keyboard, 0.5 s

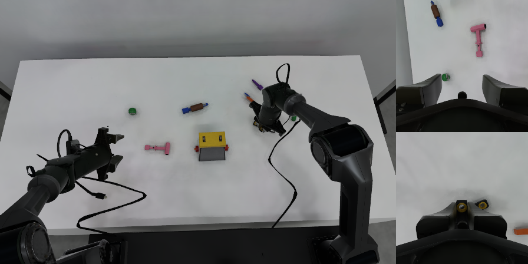R 208 904 386, 2 100 -2, -64 2 77, 15. L -250 784 274, 31 78 55, -11 60 -79, 58. Camera 954, -2 93 38, 100 2 0

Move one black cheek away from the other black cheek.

R> d1 r4 i1 e13 x15
